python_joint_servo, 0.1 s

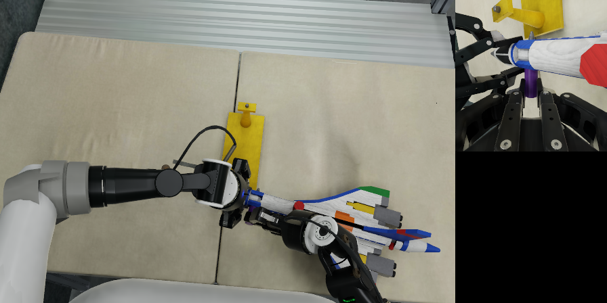R joints -3 -14 23 -111 25 39 61, 325 -62 89, 30 66 -69, -13 -69 -71, 17. L joints -62 12 -90 -88 135 15 63, 372 -41 88, 21 -27 -94, -95 15 -26, 37. Camera 98 -28 962, 39 3 -92, 8 -100 0
right.servo_j([-0.044, -0.237, 0.399, -1.934, 0.428, 0.679, 1.068])
right.gripper.move(0.017)
left.servo_j([-1.080, 0.211, -1.577, -1.544, 2.352, 0.255, 1.098])
left.gripper.move(0.037)

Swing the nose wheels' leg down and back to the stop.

right.servo_j([-0.041, -0.236, 0.392, -1.937, 0.431, 0.677, 1.060])
right.gripper.move(0.032)
left.servo_j([-1.081, 0.208, -1.579, -1.542, 2.355, 0.255, 1.102])
left.gripper.move(0.035)
